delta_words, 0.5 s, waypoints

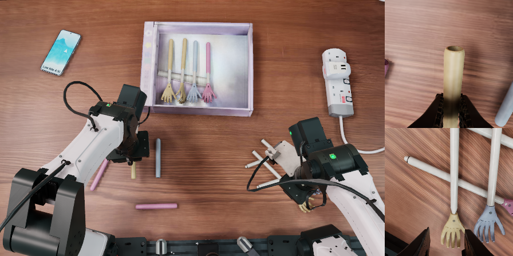R 240 818 116, -1 100 0, 74 0 67, 26. L -162 866 198, -3 100 -7, 99 4 10, 11. Camera 906, -1 95 30, 100 1 0

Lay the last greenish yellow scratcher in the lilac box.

R right 0 close 1 L right 5 up 42 away 18 tipaway 4 tipright 1 close 11
